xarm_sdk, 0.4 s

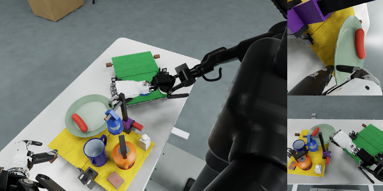R 465 69 67, 36 71 -60, 39 46 79, 3, tips -17 127 195, -18 154 213, -29 117 165, -49 121 160, -70 124 156. L 473 338 180, 8 -71 -70, 99 13 -2, 47, tips 19 97 206, 20 174 209, 30 114 157, 51 119 153, 72 124 149. Camera 112 398 697, 33 -55 -77, -86 -51 0
right.set_servo_cartesian([464.7, 69.0, 67.3, 127.0, -6.5, 148.2])
right.set_gripper_position(28)
right.move_thumb(-16.9, 127.4, 195.5)
right.move_index(-18.1, 153.9, 213.4)
right.move_middle(-28.6, 117.0, 164.6)
right.move_ring(-49.4, 121.1, 159.9)
right.move_little(-69.8, 124.2, 155.5)
left.set_servo_cartesian([472.5, 337.9, 180.4, -178.7, 45.7, 98.4])
left.set_gripper_position(399)
left.move_thumb(19.3, 96.6, 206.3)
left.move_index(20.2, 173.6, 208.6)
left.move_middle(30.1, 114.2, 157.4)
left.move_ring(51.0, 119.1, 153.1)
left.move_little(71.7, 124.4, 148.6)

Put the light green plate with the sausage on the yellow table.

right.set_servo_cartesian([463.4, 89.7, 50.0, 128.9, -6.4, 148.8])
right.set_gripper_position(0)
right.move_thumb(-16.9, 127.2, 195.6)
right.move_index(-18.1, 154.2, 213.4)
left.set_servo_cartesian([472.6, 337.8, 180.6, -178.7, 45.7, 98.4])
left.set_gripper_position(456)
left.move_thumb(19.4, 96.8, 206.3)
left.move_index(20.3, 173.4, 208.6)
left.move_ring(51.0, 119.1, 153.0)
